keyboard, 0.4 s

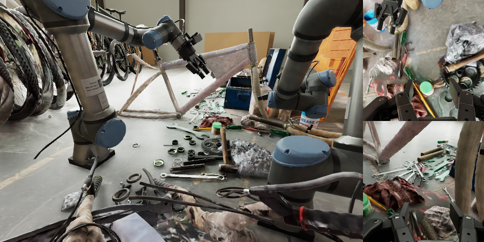R 447 258 981, -48 44 76, 81 -11 58, 60. L 117 131 927, 65 75 -14, -46 25 -85, 54. Camera 477, 0 38 93, 100 0 0

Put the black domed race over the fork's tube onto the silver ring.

R> a98 f16 s32 k5 e6 L> a53 f63 s73 k5 e10 j2 x1
